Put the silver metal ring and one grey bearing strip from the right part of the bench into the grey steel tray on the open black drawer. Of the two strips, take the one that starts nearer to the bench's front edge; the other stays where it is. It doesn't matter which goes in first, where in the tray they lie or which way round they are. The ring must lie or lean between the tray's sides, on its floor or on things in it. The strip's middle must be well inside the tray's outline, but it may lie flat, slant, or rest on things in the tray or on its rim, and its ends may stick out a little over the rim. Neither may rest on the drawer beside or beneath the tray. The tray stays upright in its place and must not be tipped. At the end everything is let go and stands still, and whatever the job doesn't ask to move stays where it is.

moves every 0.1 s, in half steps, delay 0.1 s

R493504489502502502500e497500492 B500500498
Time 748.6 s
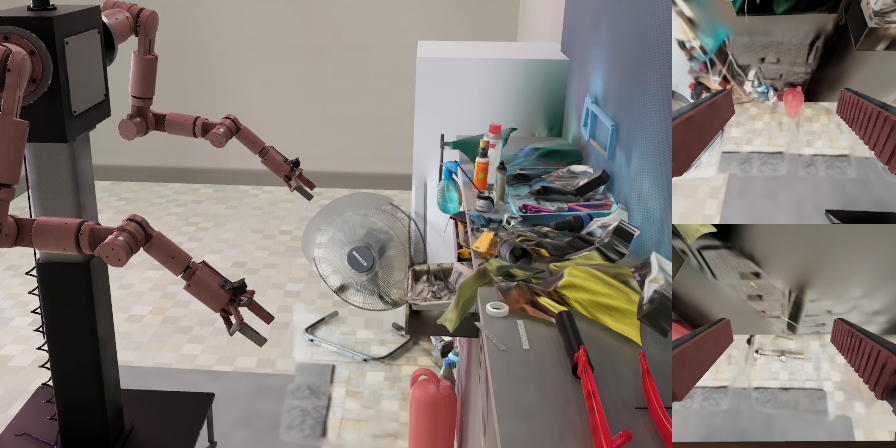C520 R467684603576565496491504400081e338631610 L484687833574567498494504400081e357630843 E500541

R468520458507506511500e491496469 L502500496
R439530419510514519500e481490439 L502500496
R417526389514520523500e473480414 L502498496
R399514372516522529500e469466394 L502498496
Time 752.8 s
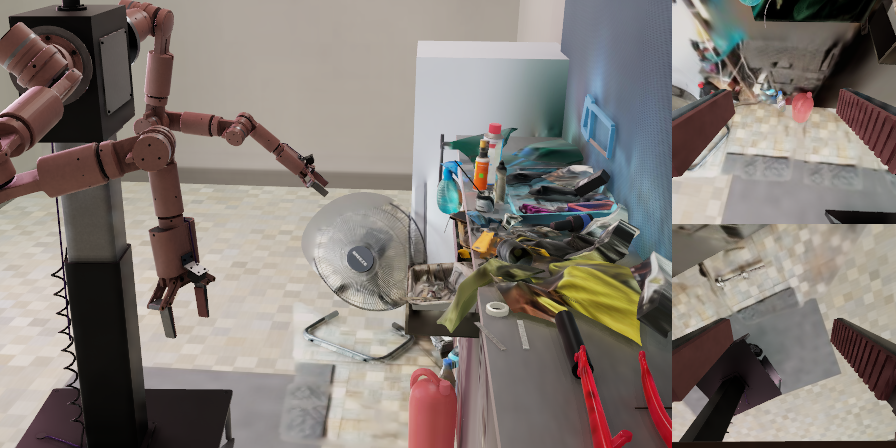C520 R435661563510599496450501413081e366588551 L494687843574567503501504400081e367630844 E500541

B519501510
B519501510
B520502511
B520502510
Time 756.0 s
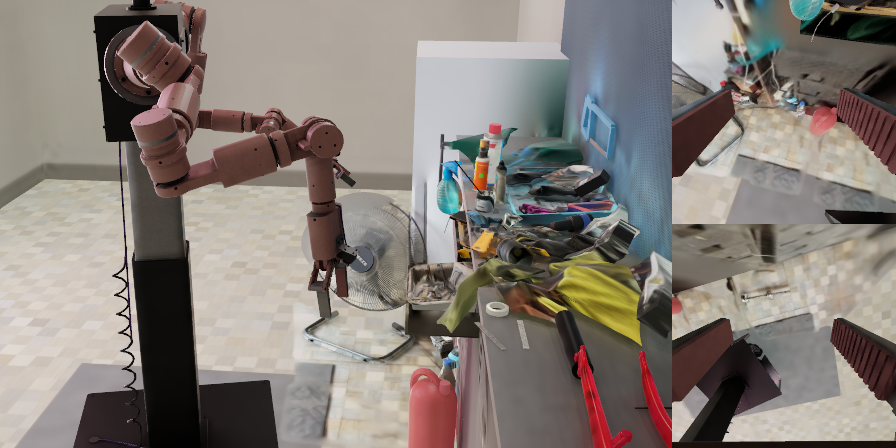C520 R500661584510599497464501407081e434588561 L514687870572567515517504402081e388630850 E500541

B520502510
B519501510
B519501511
B519501511
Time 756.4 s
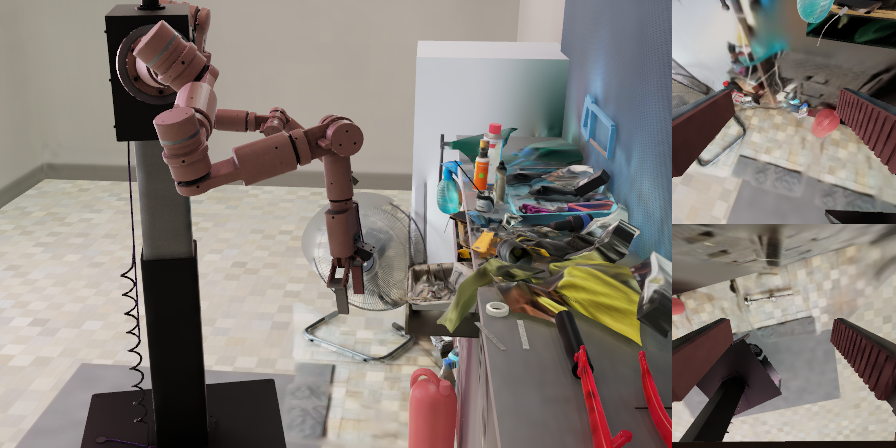C520 R507661587511599497466501406081e441588562 L516687873572567516519504402081e390630851 E500541

B519501510
B520502510
B520502510
B520502510
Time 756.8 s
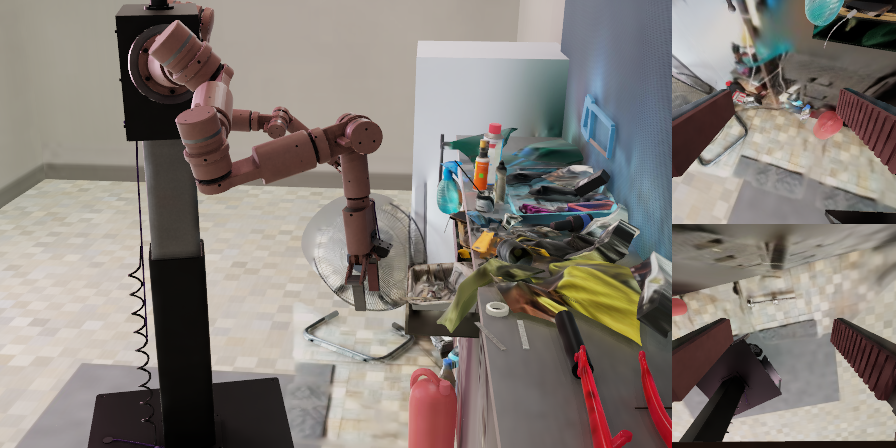C520 R514661590511599498468501405081e449588564 L518687876572567518521504402081e393630852 E500541

B520501510
B519501510
B519501510
B519501510
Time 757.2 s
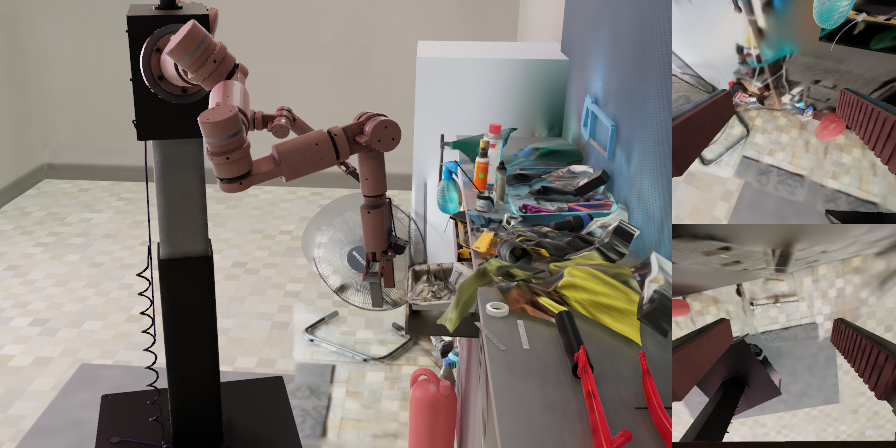C520 R522661594511599498470501405081e457588567 L520687880572567519523504403081e395630853 E500541

B519501510
B520501511
B520501511
B520501510
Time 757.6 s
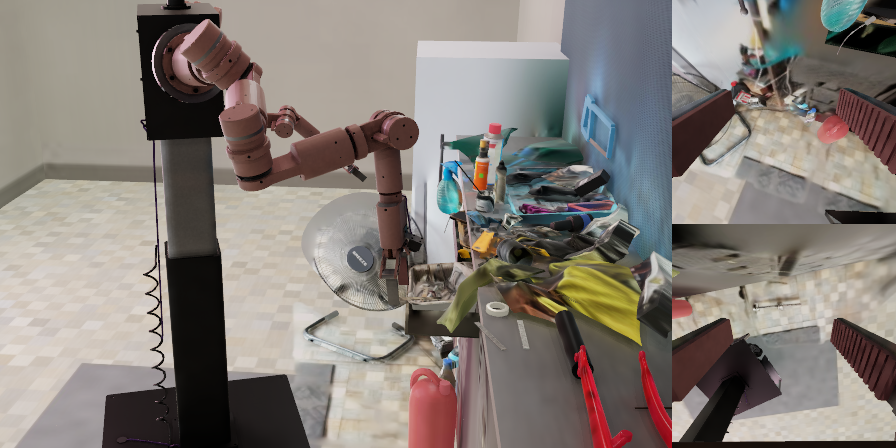C520 R530661597511599498472501404081e465588569 L522687883571567521524504403081e398630854 E500541

B519502510
B519502510
B519502510
B519501510
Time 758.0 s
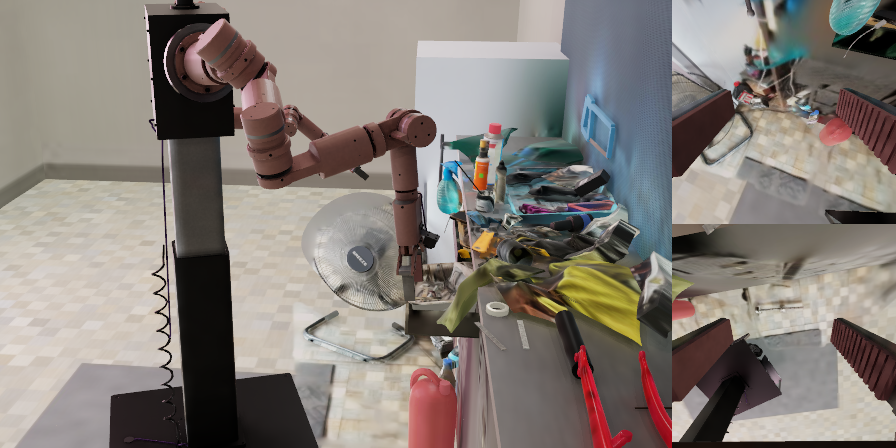C520 R537661601511599498474501404081e473588572 L524687887571567522526504404081e400630856 E500541

B520501510
B520501510
B520501510
B520501510
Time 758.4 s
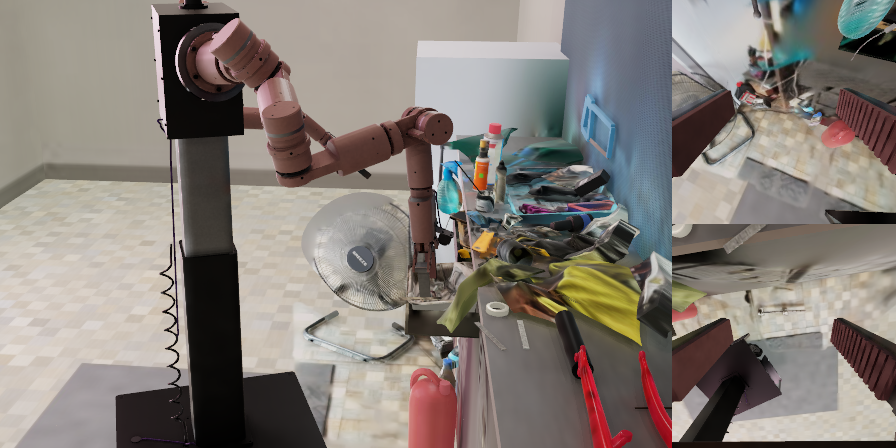C520 R544661605511599498476501403081e481588574 L526687891570567523528504404081e402630857 E500541

B519501511
B519501511
B519501510
B519501510
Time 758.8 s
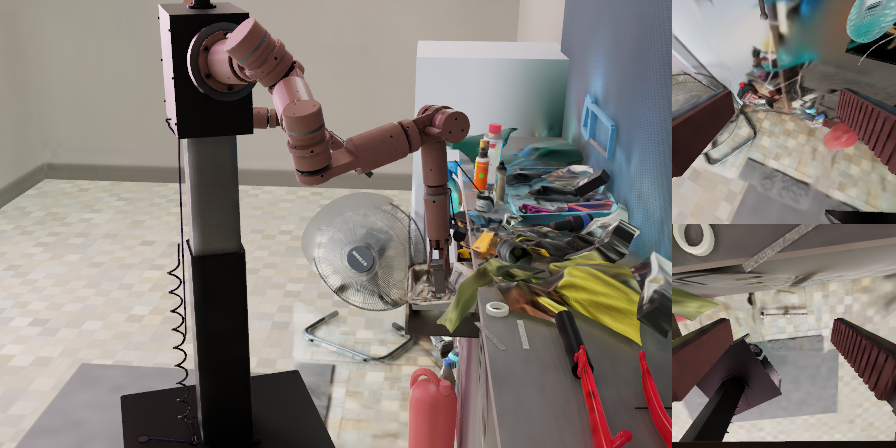C520 R552661609511599499477501403081e489588577 L527687894570567525530504405081e405630858 E500541

B520501510
B520501510
B520501511
B520501510
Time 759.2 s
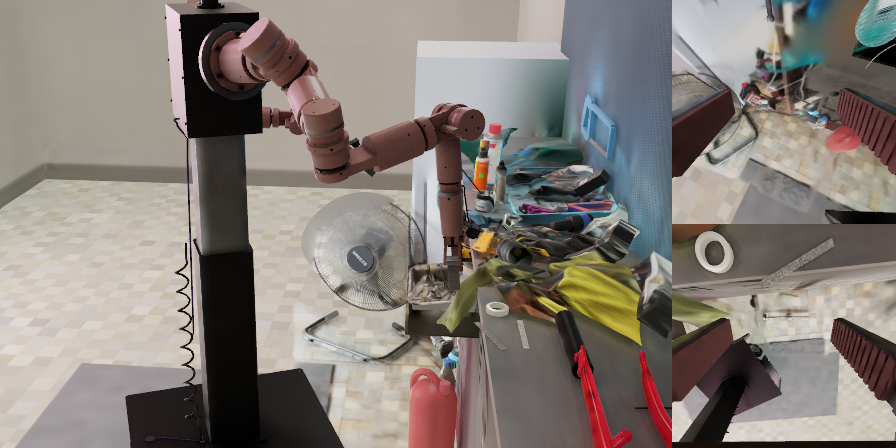C520 R559661613511599499479501402081e497588580 L529687898569567526532504405081e407630859 E500541

B519502510
B519502511
B519501510
B519501510
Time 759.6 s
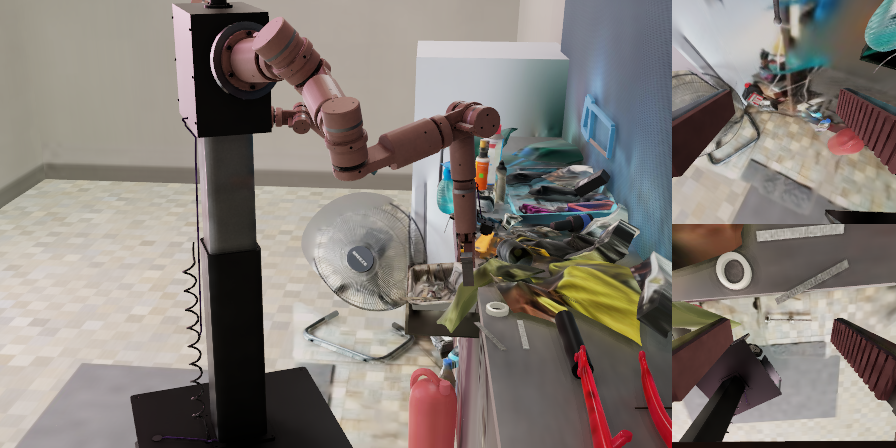C520 R566661618511599499481501402081e505588583 L530687902569567528534504406081e410630861 E500541

B520501510
B520501510
B520501510
B515501508
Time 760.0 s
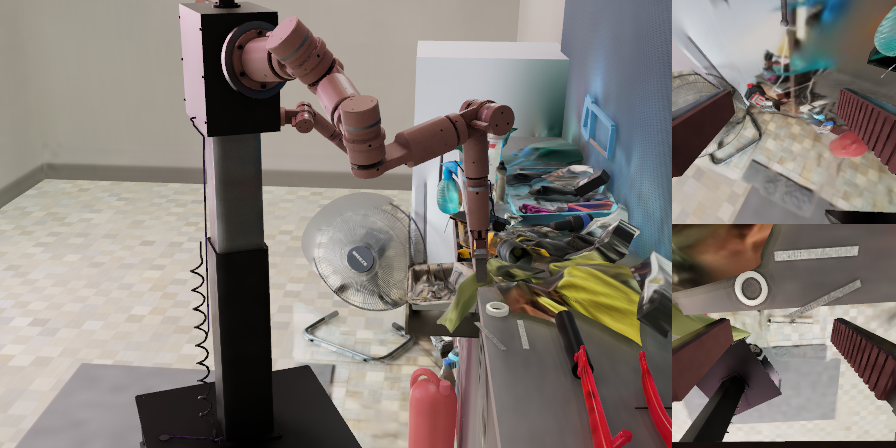C520 R573661622511599499483501401081e512588587 L532687905568567529536504407081e412630862 E500541

B509501505
hold
hold
hold
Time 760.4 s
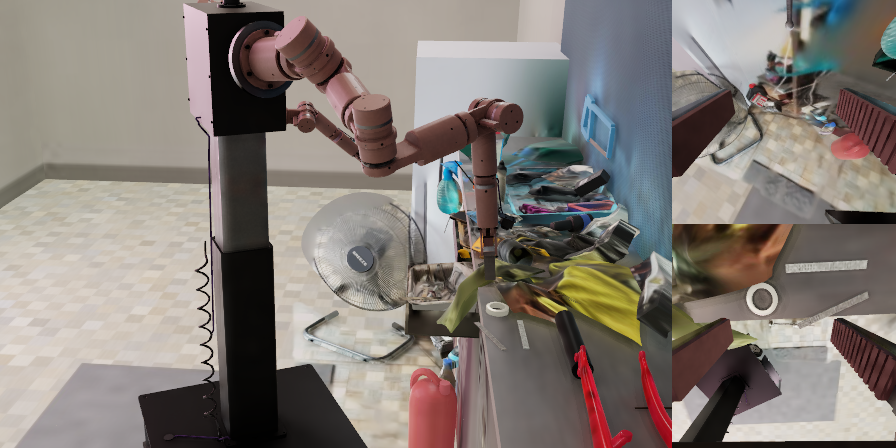C520 R577661625511599499484501401081e516588589 L532687908568567530537504407081e413630863 E500541

hold
R508502490501510498500e495508502
R523506466502534494500e490526509
R533516440505562493500e482546519
R528532425508584496500e482564532
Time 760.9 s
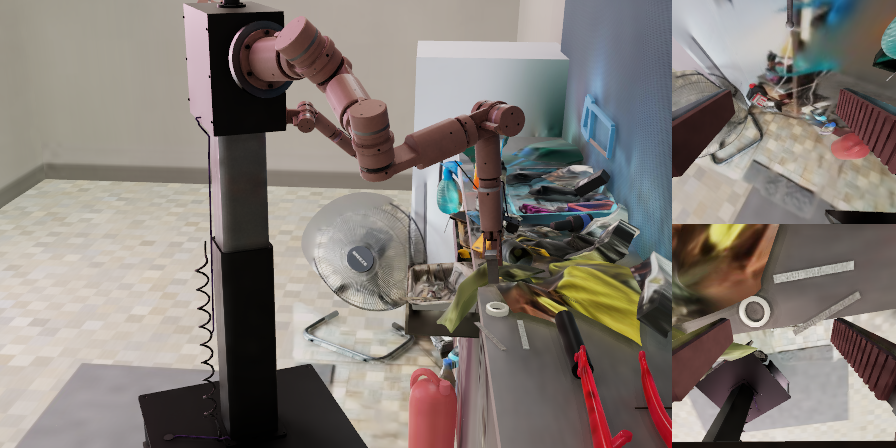C520 R580662619513599498466502406081e515592591 L532687908568567530537504407081e413630863 E500541

R507550428510592502500e483572545
R481566446512590507500e485572552
R462572471512582513500e490566556
R458564493512564515500e497550550
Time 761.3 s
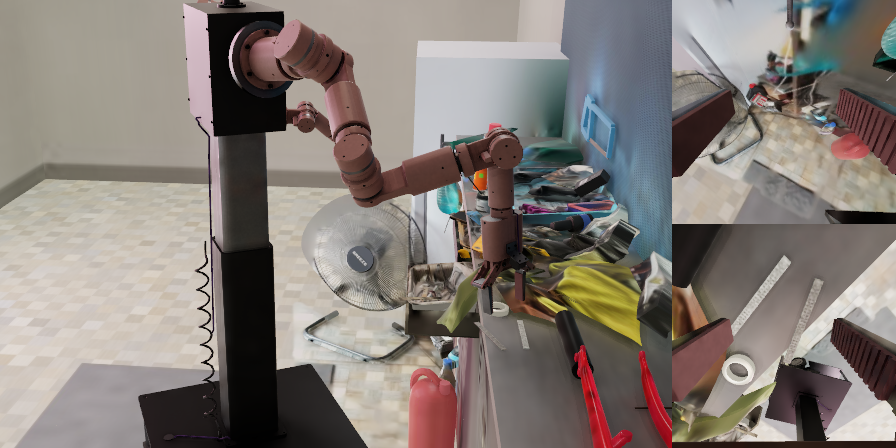C520 R580674604508600497414505449081e512605599 L532687908568567530537504407081e413630863 E500541

R473542505507536509500e497530531
R490516505503512503500e498512512
hold
hold
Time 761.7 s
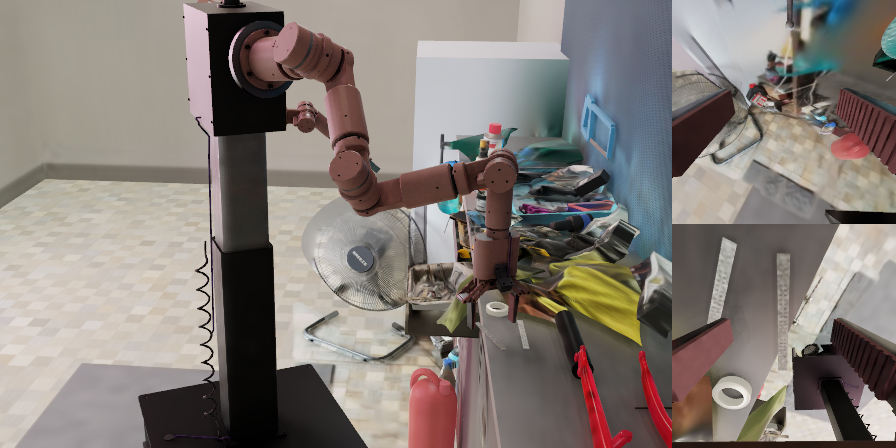C520 R575681604502600500404502471081e512612605 L532687908568567530537504407081e413630863 E500541

hold
hold
R499500502500500500469
R500500504500500500469
R500500504500500500478
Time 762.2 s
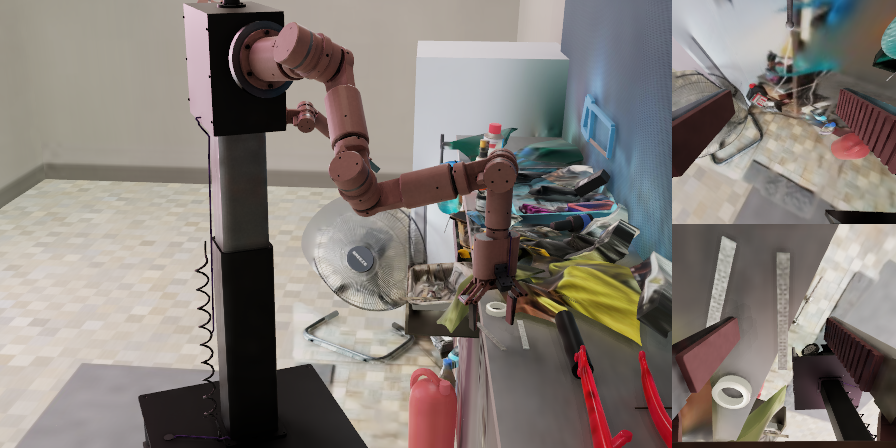C520 R575681604502600500404502471064e512612605 L532687908568567530537504407081e413630863 E500541

R500500504500500500495
R499500502500500500472e500492489
R500500500500500500472e498492489
R499502497497500501482
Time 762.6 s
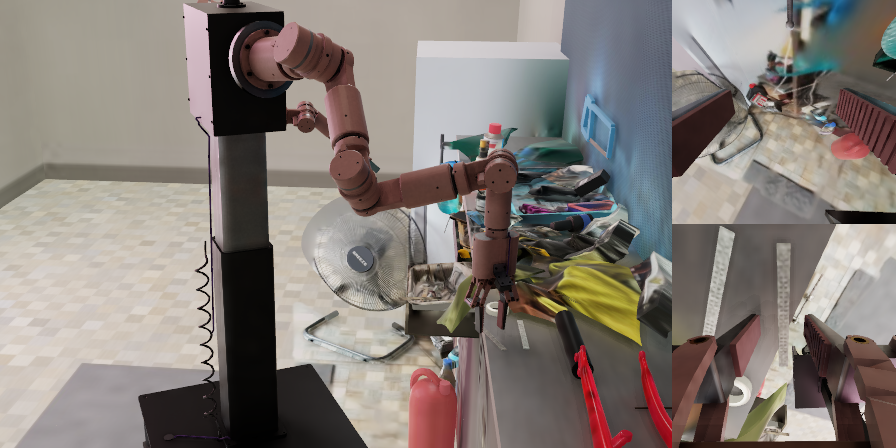C520 R575681605502600501404502472032e511611605 L532687908568567530537504407081e413630863 E500541

hold
hold
hold
hold
hold
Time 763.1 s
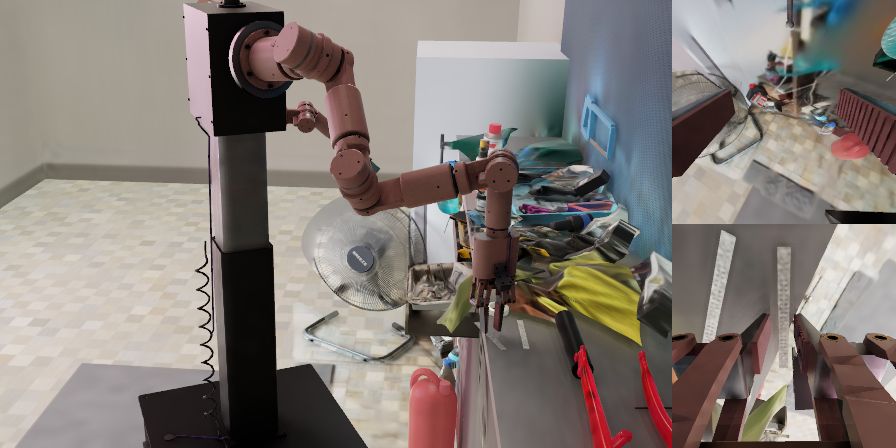C520 R575681605501600500404501472022e512611605 L532687908568567530537504407081e413630863 E500541

R500504500
R500506500
R500506500
R500504500
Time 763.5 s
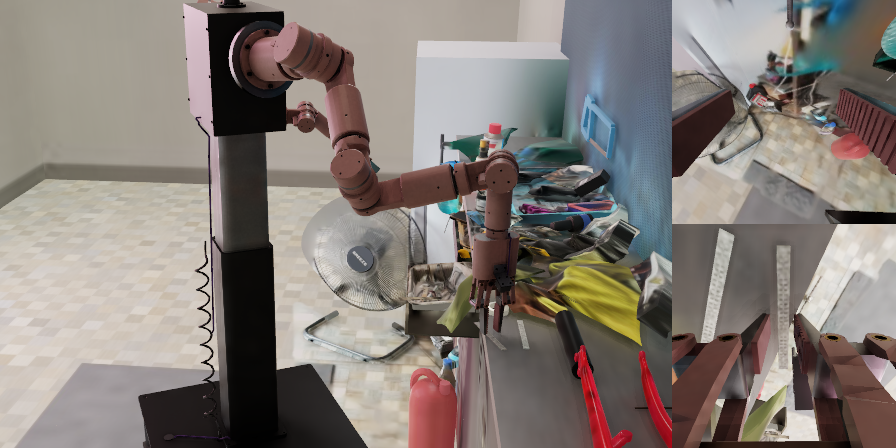C520 R575682605501600500404501472022e511611605 L532687908568567530537504407081e413630863 E500541

R500504500e496492488
R500506500e497490486
R499506497
R498504499
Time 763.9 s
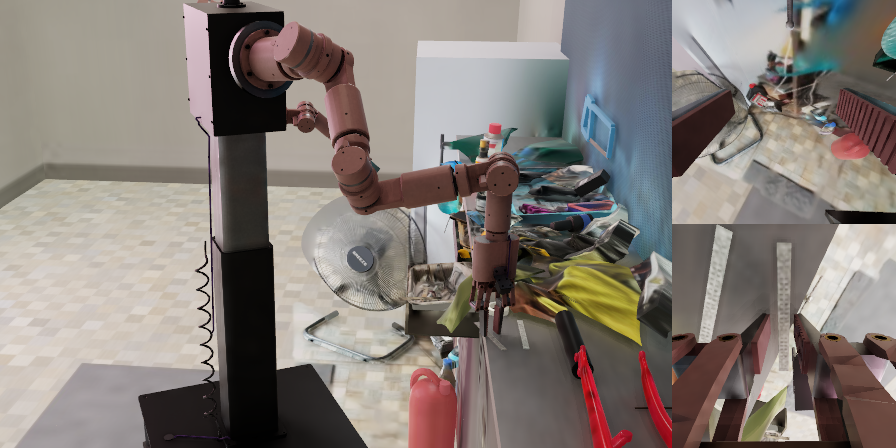C520 R575683605501600500404501472022e511610603 L532687908568567530537504407081e413630863 E500541

R500504500
R500506500
R500506500
R500504500
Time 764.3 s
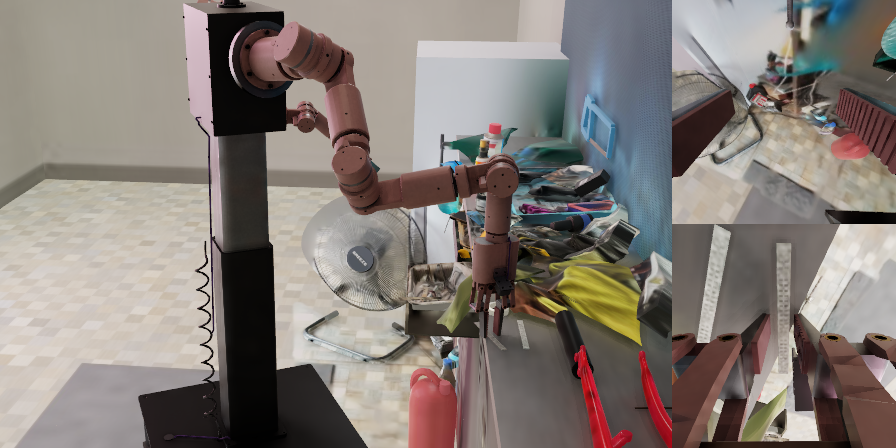C520 R575684605501600499404501472022e511610603 L532687908568567530537504407081e413630863 E500541

R500504500
R500506500
R500500500
R500500500
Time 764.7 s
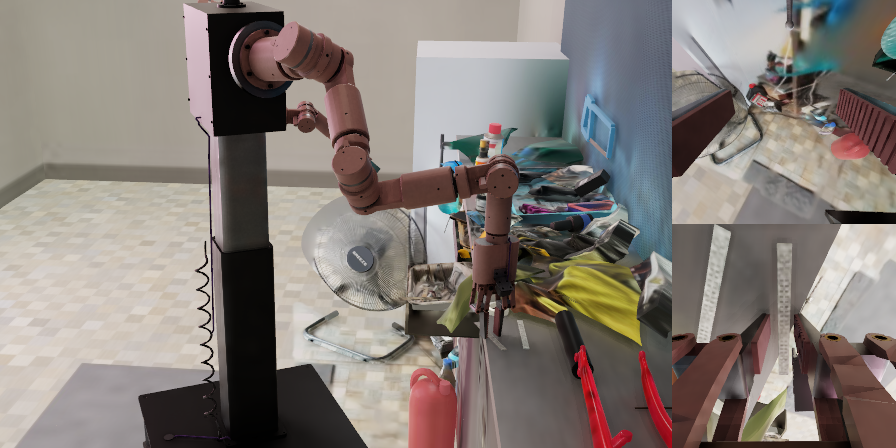C520 R575684605502600500404501472022e511610603 L533687908568567530537504407081e413630863 E500541

hold
R500500500
R499498502
R499496502
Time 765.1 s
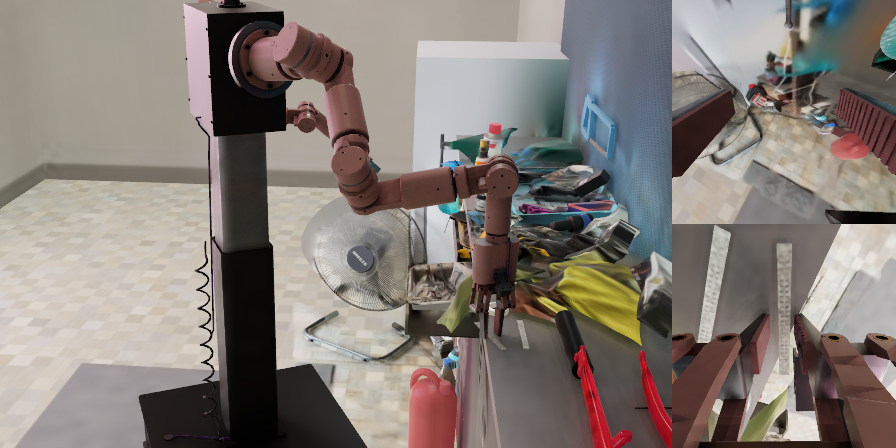C520 R575684605502600500404502472022e511610603 L533687907568567529537504407081e413630863 E500541

hold
R501502498
R501504498
hold
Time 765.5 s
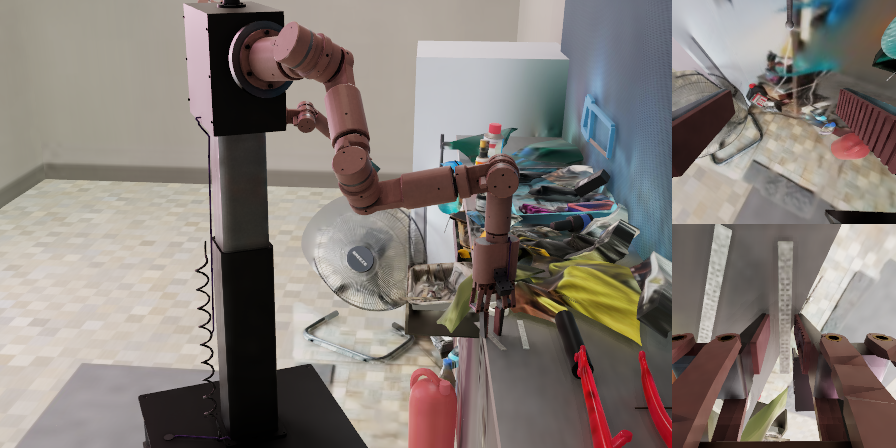C520 R575684605502600500404501472022e511610603 L533687908568567530537504407081e413630863 E500541

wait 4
R500502500
R500502500500500500495
R500502500500500500495
R500500500500500500495
R499502502500500500493
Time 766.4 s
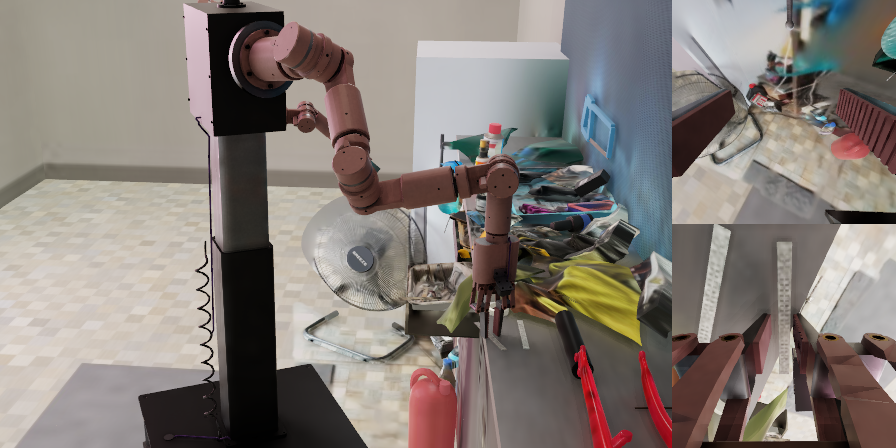C520 R575684605501600499404501472020e511610603 L533687908568567530537504407081e413630863 E500541

R500500500500500500495
R500500500500500500493
R500500500500500500493
R500500500500500500495
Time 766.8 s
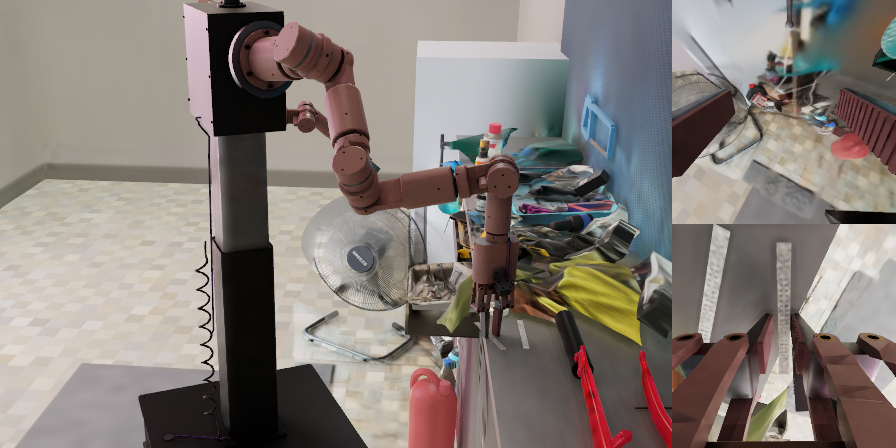C520 R575684605501600499404501472015e511610603 L533687908568567530537504407081e413630863 E500541

R500500500500500500495
R500498500500500500495
R500500500500500500495
R500500500500500500495
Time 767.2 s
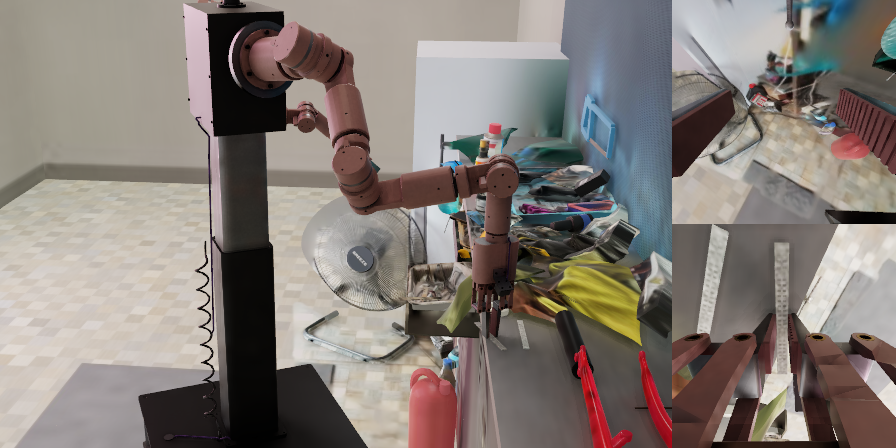C520 R575684605501600499404501472010e511610603 L533687908568567530537504407081e413630863 E500541

R500500500500500500495
R502500501500500500495
R500496500500500500507
R500490500
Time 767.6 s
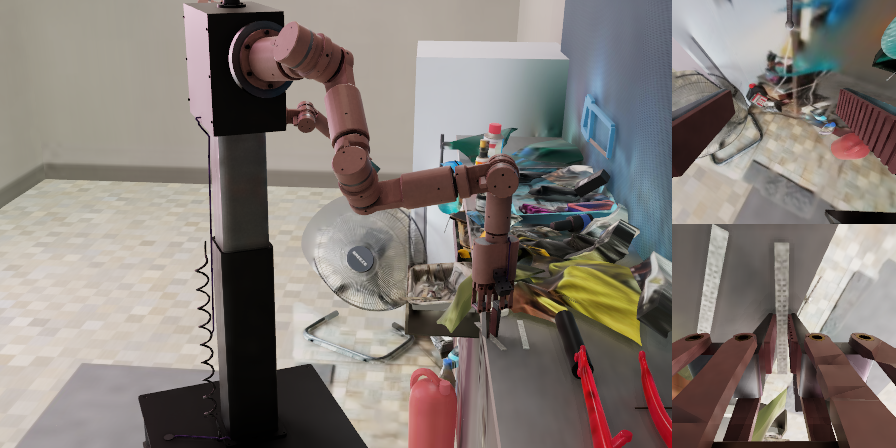C520 R575684605501600499404501472010e511610603 L533687908568567530537504407081e413630863 E500541

R500492500485500494500
R499498502469500491500
R499502504467498490500
R500500504467498490500
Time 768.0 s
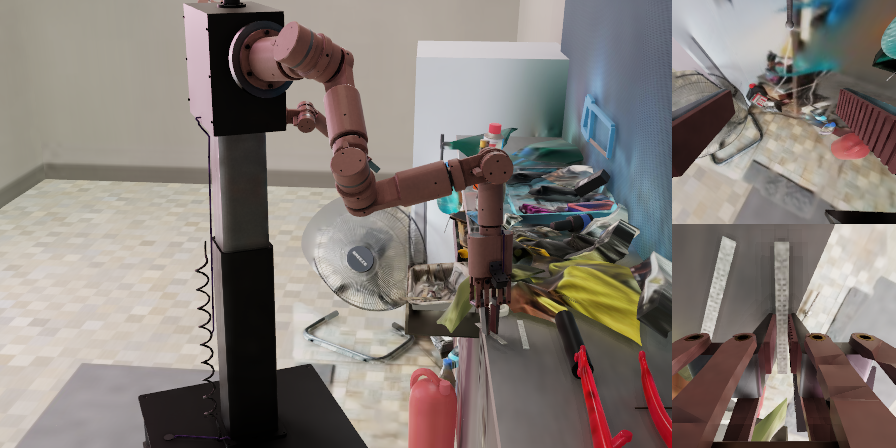C520 R575682605507598481404501472010e509612604 L532687908568567530537504407081e413630863 E500541

R500498504467498490500
R500500504471498492500
R500500504483500494500
R501498503492500497500
